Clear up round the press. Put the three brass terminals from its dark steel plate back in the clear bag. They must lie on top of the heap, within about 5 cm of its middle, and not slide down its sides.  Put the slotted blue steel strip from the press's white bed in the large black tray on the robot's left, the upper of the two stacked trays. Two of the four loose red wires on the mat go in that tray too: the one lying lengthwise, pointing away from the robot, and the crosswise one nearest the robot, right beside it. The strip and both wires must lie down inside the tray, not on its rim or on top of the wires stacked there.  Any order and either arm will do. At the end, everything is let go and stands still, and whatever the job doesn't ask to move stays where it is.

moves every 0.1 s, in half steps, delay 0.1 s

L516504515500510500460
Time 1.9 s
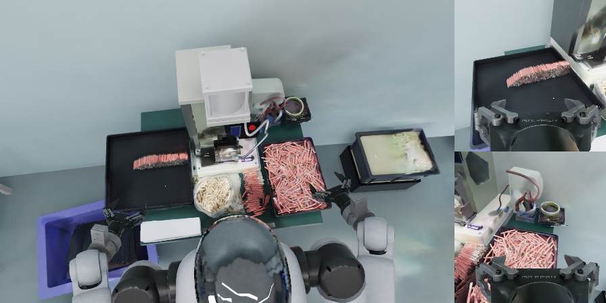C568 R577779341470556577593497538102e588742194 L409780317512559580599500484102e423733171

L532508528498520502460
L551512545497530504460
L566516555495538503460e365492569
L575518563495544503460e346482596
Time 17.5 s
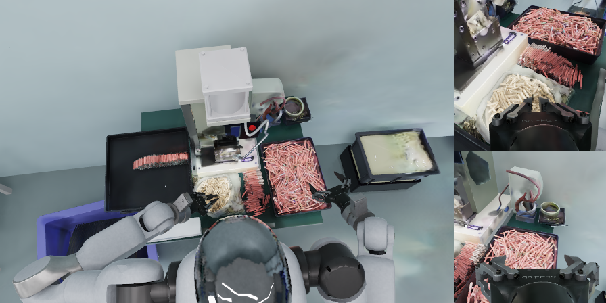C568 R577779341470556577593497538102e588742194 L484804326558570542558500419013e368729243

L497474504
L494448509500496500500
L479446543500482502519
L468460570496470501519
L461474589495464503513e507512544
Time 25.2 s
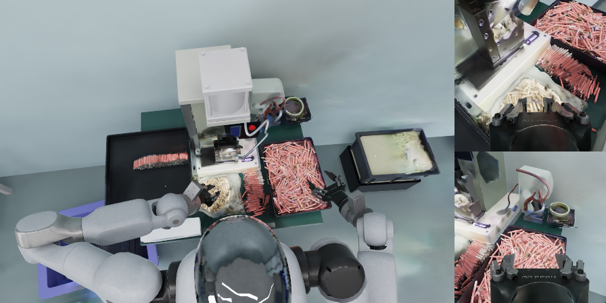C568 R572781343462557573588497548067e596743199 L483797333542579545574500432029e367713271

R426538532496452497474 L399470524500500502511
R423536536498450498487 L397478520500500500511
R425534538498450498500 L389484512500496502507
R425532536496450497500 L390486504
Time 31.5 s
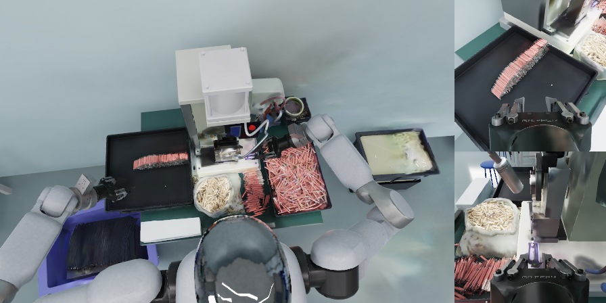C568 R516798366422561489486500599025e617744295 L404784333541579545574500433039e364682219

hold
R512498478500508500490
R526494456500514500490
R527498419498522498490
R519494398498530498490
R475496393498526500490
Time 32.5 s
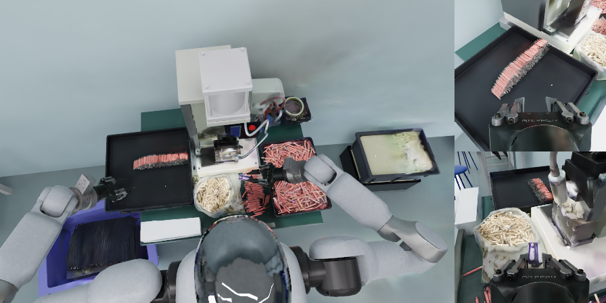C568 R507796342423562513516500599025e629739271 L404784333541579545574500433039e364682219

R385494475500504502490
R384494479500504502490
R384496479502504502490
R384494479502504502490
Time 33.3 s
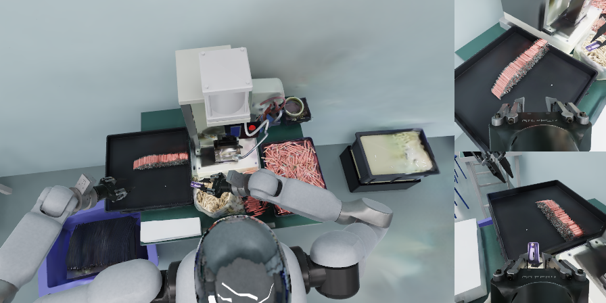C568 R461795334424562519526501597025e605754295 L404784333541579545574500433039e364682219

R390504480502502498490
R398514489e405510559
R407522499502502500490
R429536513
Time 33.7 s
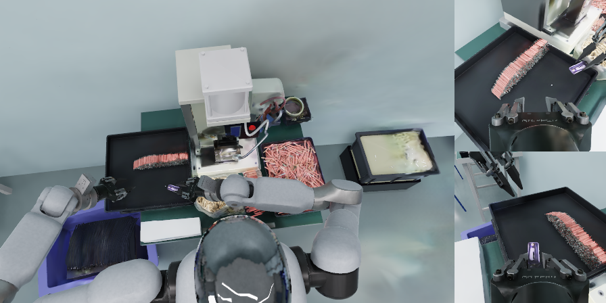C568 R440796332424562521527500596025e588755311 L404784333541579545574500433039e364682219

R443544517e442496531
R459554530e455480541
R465556539
R472556536
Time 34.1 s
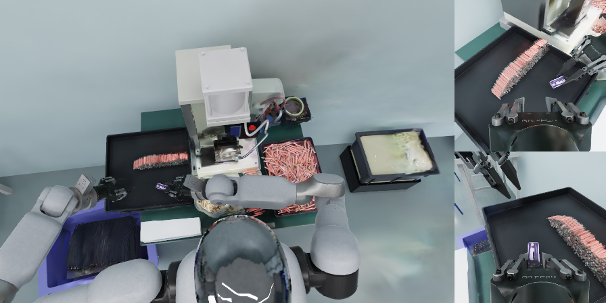C568 R428804336424561522528501596025e576755316 L404784333541579545574500433039e364682219

R472552532
R482540521e472482524
R494528511e484478526
R501514508503500496514
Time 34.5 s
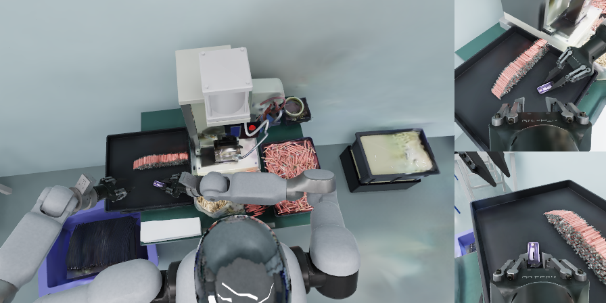C568 R423813340424561522529501596025e570754319 L404784333541579545574500433039e364682219

R502508502500500498511
R498504500500500500509
Re496492510
Re496490510
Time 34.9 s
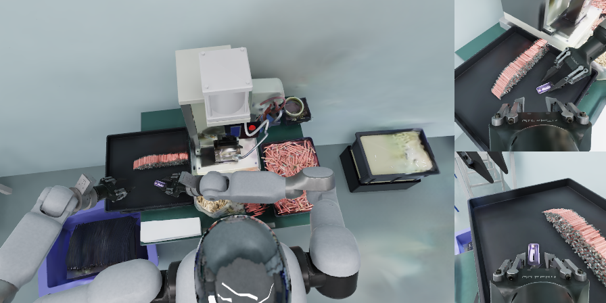C568 R423814341424562522529501596034e570752321 L404784333541579545574500433039e364682219

hold
hold
hold
hold
R502472498500500500479
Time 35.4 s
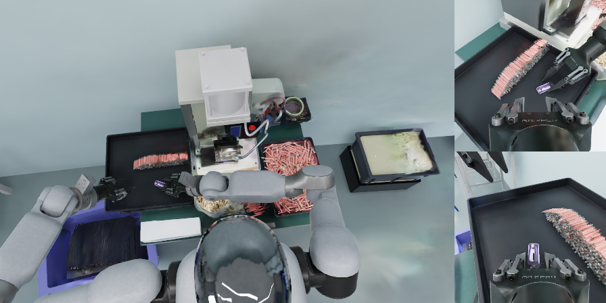C568 R423814341425562522529500596035e569751322 L404784333541579545574500433039e364682219

R504442499500500498479
R524412492501494494485
R545404483500488490500e539430545
R575432476502486488500e560422542
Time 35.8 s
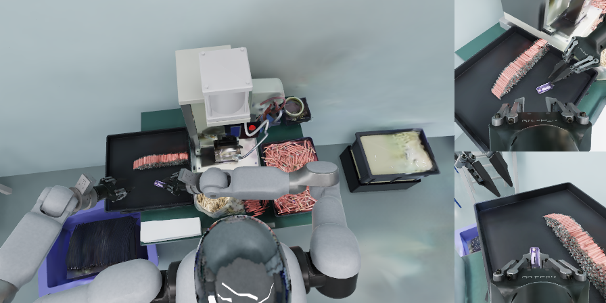C568 R427803339427566519526501596014e573747325 L404784333541579545574500433039e364682219

R595466467504484487500
R609494455501484484500
R606494457500484486500
R606496459500486486500e574420506
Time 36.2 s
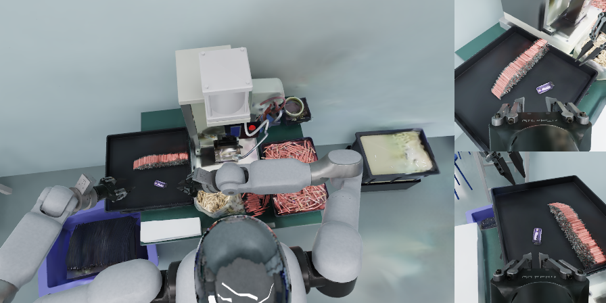C568 R447797333433573513516497599014e588733329 L404784333541579545574500433039e364682219

R608496459501486484500e570408507
R610496459501484484500
R610498457499484484500
R608498459501486484500e564418482
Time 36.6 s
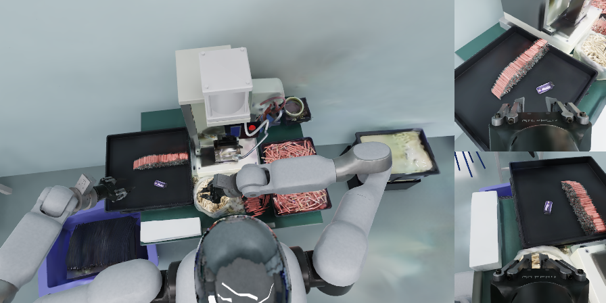C568 R469797324440580506505497600014e602718328 L404784333541579545574500433039e364682219

R608496461500486486500
R608496457500486486500
R610498459501488484500
R608500457499486484500e553428458
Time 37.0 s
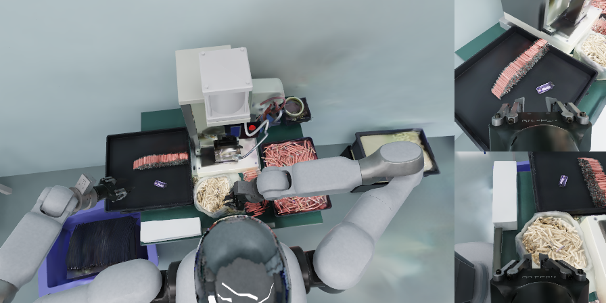C568 R492797316449586500494496600014e615704322 L404784333541579545574500433039e364682219

R608502459499486484500
R594534471499486484500
R578566480499486484500
R554582493498488486500e475492528
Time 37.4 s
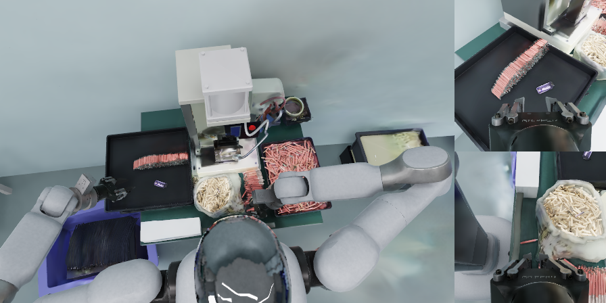C568 R512802309460592495483498598014e622694315 L404784333541579545574500433039e364682219

R531582497498492488500e458500546
R518570503499496492500
R508560499
R505534497
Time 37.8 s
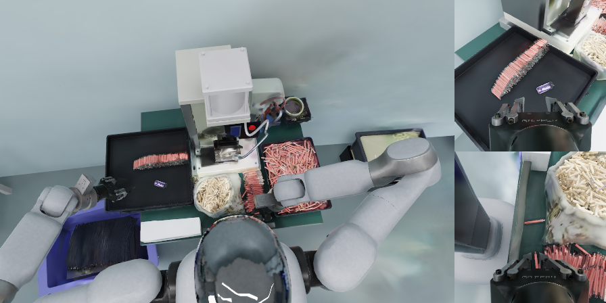C568 R517817309466594493478499597014e617695321 L404784333541579545574500433039e364682219

R503512496e488496512
Re490490511
hold
hold
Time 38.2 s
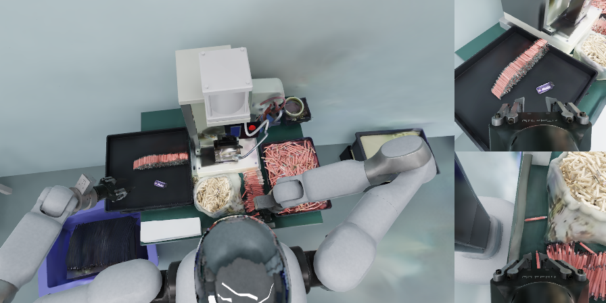C568 R518820309467594492478500597014e615696323 L404784333541579545574500433039e364682219

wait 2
R499508504500498500500
R499516508
R499518504
R500516498e474488522
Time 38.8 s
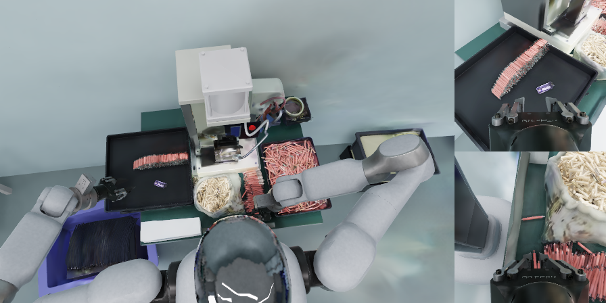C568 R517821310467594492477500597014e614696324 L404784333541579545574500433039e364682219

R500514498e469482525
R504512503
R502506500
hold
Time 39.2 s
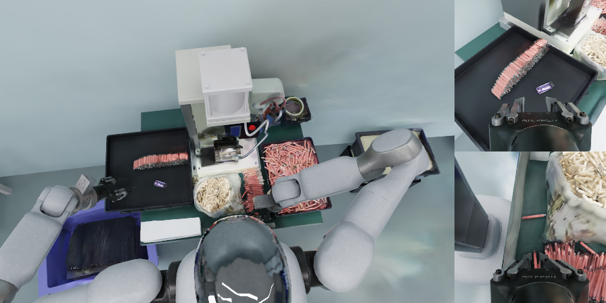C568 R517824310467594492477500597013e610694327 L404784333541579545574500433039e364682219

hold
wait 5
R502502498500500498487
R502502498500500498487
R501502496500500500494
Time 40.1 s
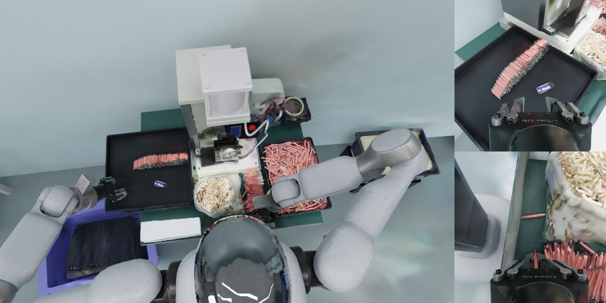C568 R517824310467594493477500597005e610694327 L404784333541579545574500433039e364682219

hold
hold
hold
R501488496
R501476496
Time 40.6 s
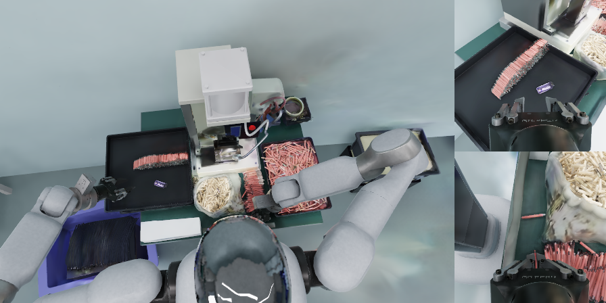C568 R517824310467594493477500597004e610694327 L404784333541579545574500433039e364682219

R498456500
R498442502e500444498
R495460503e496456501
R499486504
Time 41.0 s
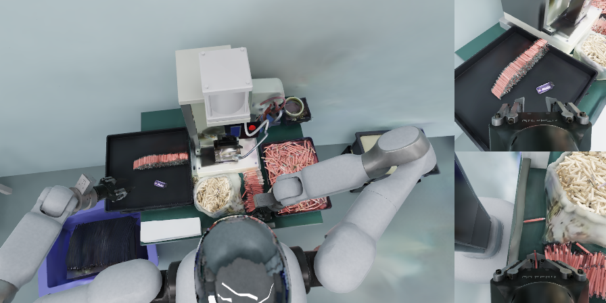C568 R517816310467594492477500597004e611688326 L404784333541579545574500433039e364682219

hold
hold
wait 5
R496472501500504502497
R492444501499508504497
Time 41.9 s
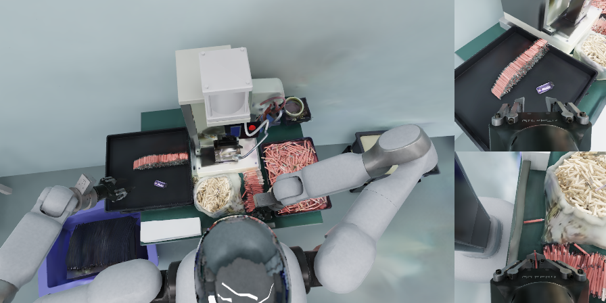C568 R517814310467594493477500597004e611686326 L404784333541579545574500433039e364682219

R471418505501514506497
R454406509503520507497e507456485
R422424516502522511497e475476518
R403452521502522511497
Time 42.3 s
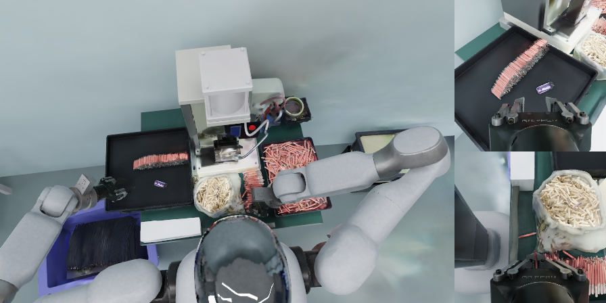C568 R510799312463593497491499600004e613681323 L404784333541579545574500433039e364682219

R393480521503522509497
R389496520503522509497
R385502520500522510497e401532563
R385502520500522510497e394524556
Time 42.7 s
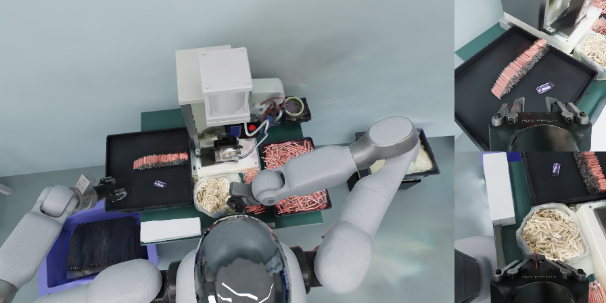C568 R489794317457590506509497600004e600687333 L404784333541579545574500433039e364682219

R389502524503522507497
R387502520501522508497
R385500522500522510497
R387502524501522508497e397538522
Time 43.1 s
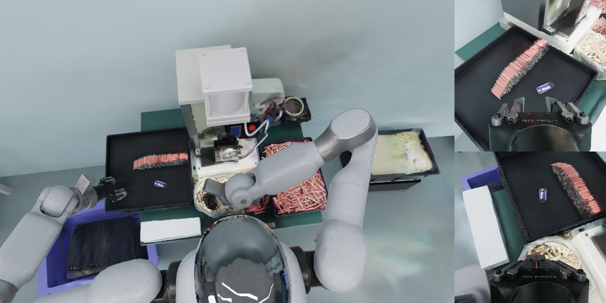C568 R466794321453587515526497597004e579693342 L404784333541579545574500433039e364682219

R385502522501524508497e398544514
R385500524501524508497
R398514518499520508497
R412524520501516508497e435576489
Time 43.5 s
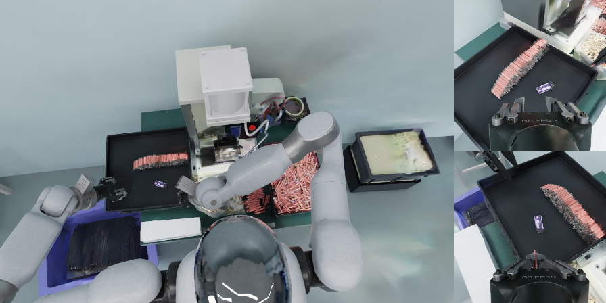C568 R443794326451584524542498591004e559703345 L404784333541579545574500433039e364682219

R441546513499512504497e458584483
R459562505498506502497
R473566506
R479564505e485562479
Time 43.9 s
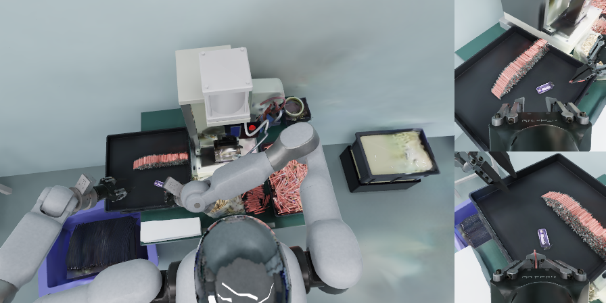C568 R431803329450582527547499588004e550715342 L404784333541579545574500433039e364682219

R489548502e497558481
R497532495
R498514500498502500514
R498508500498502500511
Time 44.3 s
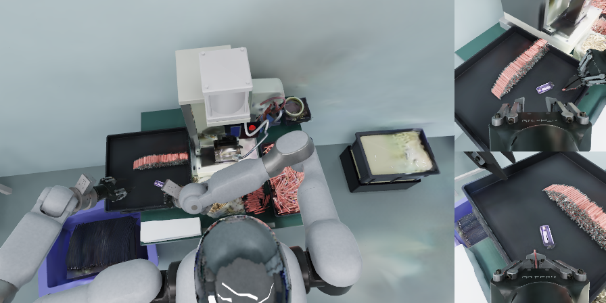C568 R429811330451583527547499588004e549723340 L404784333541579545574500433039e364682219

R498504498498500500508e503516494
R499502496e503514494
hold
hold
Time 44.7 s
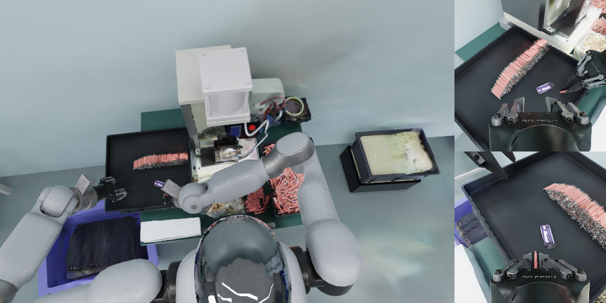C568 R429811329451583527547500588013e549725339 L404784333541579545574500433039e364682219

hold
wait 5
R506474499500502500500
R512448498498504498500
R533428487495510495500
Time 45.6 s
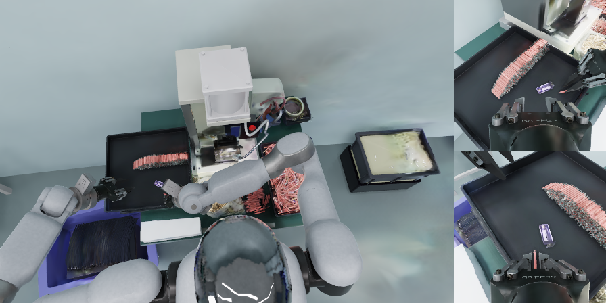C568 R430809329452584527549500587013e550724339 L404784333541579545574500433039e364682219

R554420480493516493500
R576448468489518492500
R591476464487520492500e553508499
R604496460487522490500e556512495
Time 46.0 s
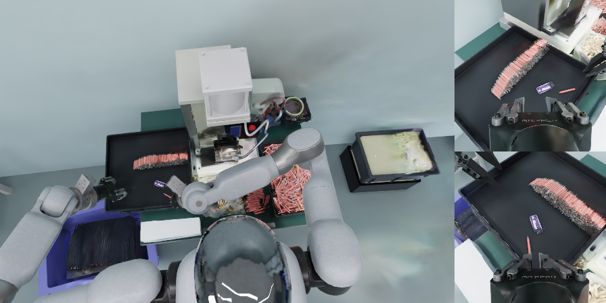C568 R444797325462588527560502580013e556721341 L404784333541579545574500433039e364682219

R601498454487522490500
R601498454486520490500
R600498458486522490500
R602498460488522488500e548472502
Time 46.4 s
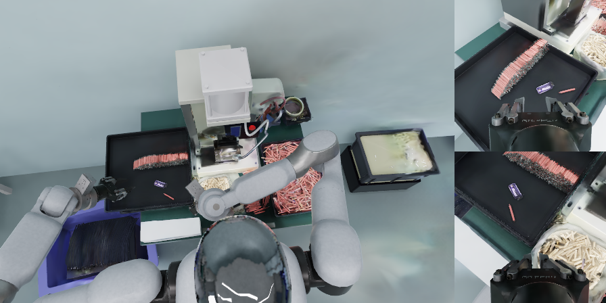C568 R463798318472593524572503570013e566723340 L404784333541579545574500433039e364682219

R602498456487522490500e548460504
R605496467490520488500
R607502463488522488500
R583538475487520490500
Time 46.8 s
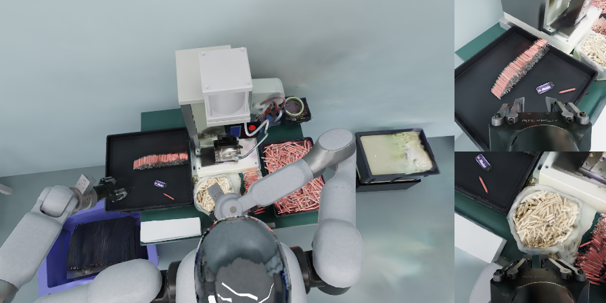C568 R487798310486597519584502554013e577718339 L404784333541579545574500433039e364682219

R564574482487518490500e530496493
R537586494491514492500e502492502
R521580508497508493500
R511568508
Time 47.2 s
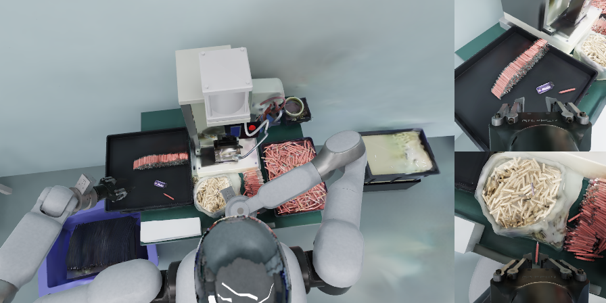C568 R497811307493599513590501544013e583718337 L404784333541579545574500433039e364682219

R506558499
R502532498e485494506
R503510496e486486510
R501498504
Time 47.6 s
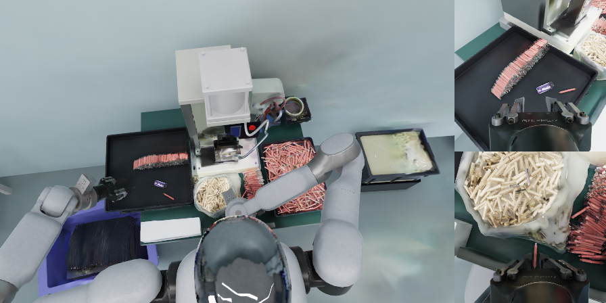C568 R498820307494599512590500543013e582721337 L404784333541579545574500433039e364682219

hold
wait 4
R500506498
R501514496
R501518496
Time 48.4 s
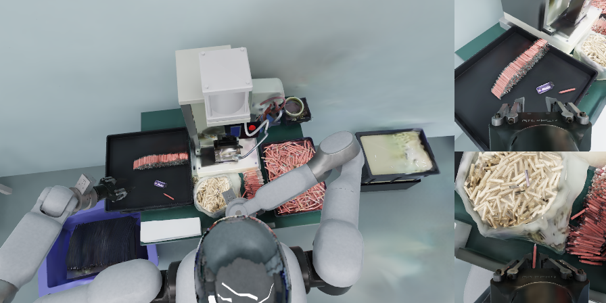C568 R499821307494599513590500543013e581719338 L404784333541579545574500433039e364682219

R501516496e480486511
R500512498e480480513
R501508506
R502506502
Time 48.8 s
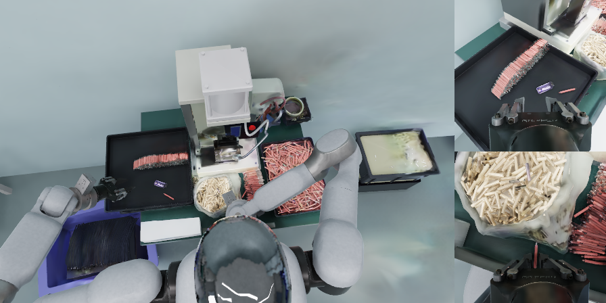C568 R499824307494599513590500543013e579718339 L404784333541579545574500433039e364682219

hold
R500502502500500500486
R500502502500500500486
R500502502500500500494
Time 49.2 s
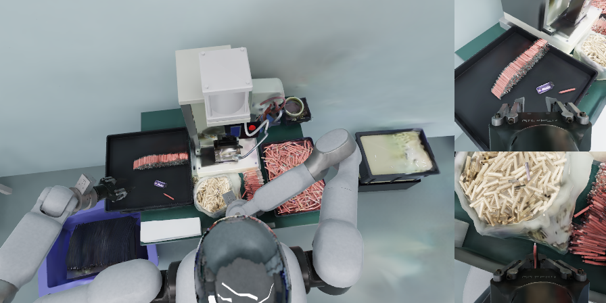C568 R499824307494599513590500543005e579718339 L404784333541579545574500433039e364682219

hold
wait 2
R500500500500486500497
R500498500500472500497
R502498500500462498497
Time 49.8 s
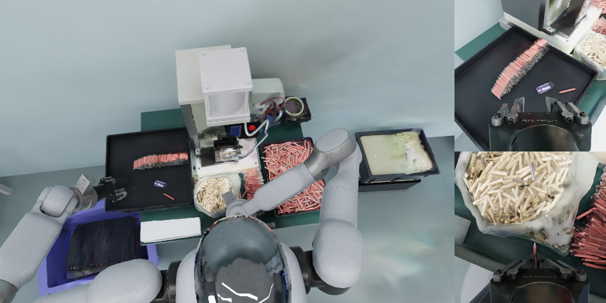C568 R498824307493599512587500549004e579717339 L404784333541579545574500433039e364682219

R502496500500456498497
R500494502502456500497
R502494502502456500497
R502484498500468500497
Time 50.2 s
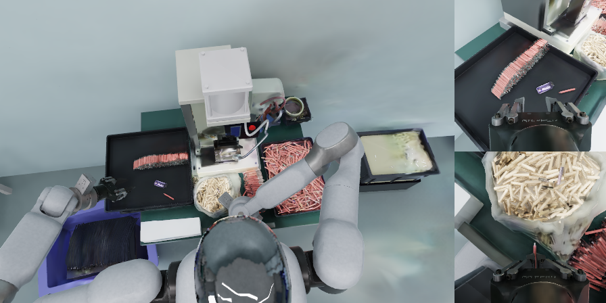C568 R498824307490599510567500574004e578710341 L404784333541579545574500433039e364682219

R502474500500480500497e510478502
R500460500500490500497e514480500
R498450500
R496466501
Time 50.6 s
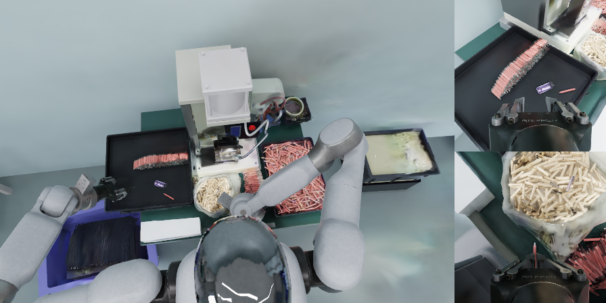C568 R499818307490599508557500582004e579705342 L404784333541579545574500433039e364682219

R496488501
R500496498
hold
hold
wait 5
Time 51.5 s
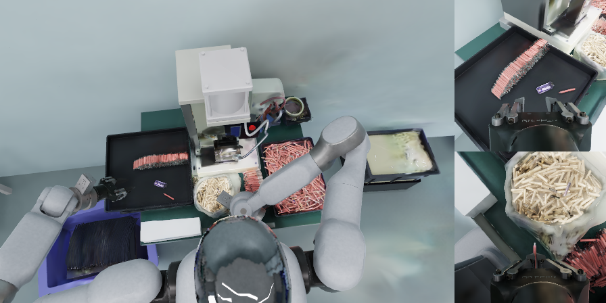C568 R499815307489599508557500582004e580702342 L404784333541579545574500433039e364682219

R502474500
R502448498
R498416502
R496400501
R458416520507500509497
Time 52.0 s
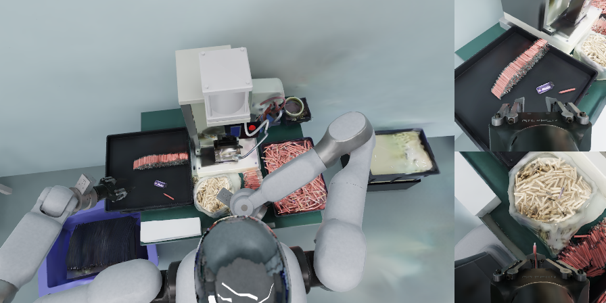C568 R499803306490599507557500582004e581696342 L404784333541579545574500433039e364682219

R426440532512502514497
R409472538512504516497
R400492542512504516497
R398502540512504516497
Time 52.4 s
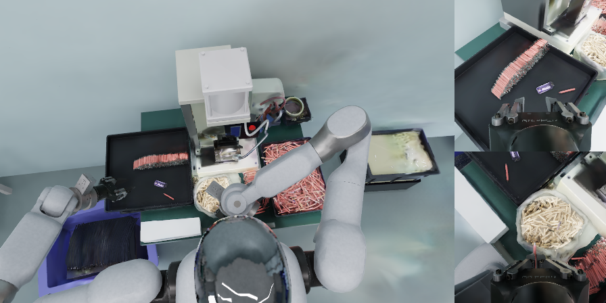C568 R485792312481597515559499581004e575691343 L404784333541579545574500433039e364682219

R396502540512504516497e448554508
R396502540510504516497e451562504
R397504538510504516497
R398504540510504516497
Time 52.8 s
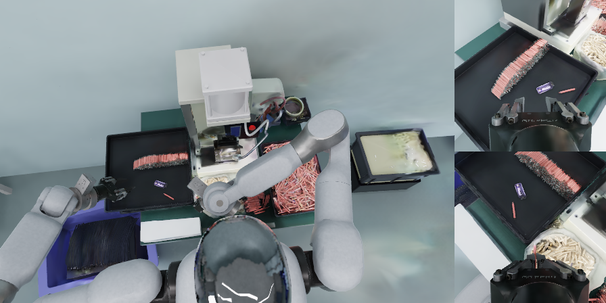C568 R463792321470592524560499580004e565700345 L404784333541579545574500433039e364682219

R399508536510504516497e448558494
R420524533508504511497e461572490
R440544519503504507497
R459556514
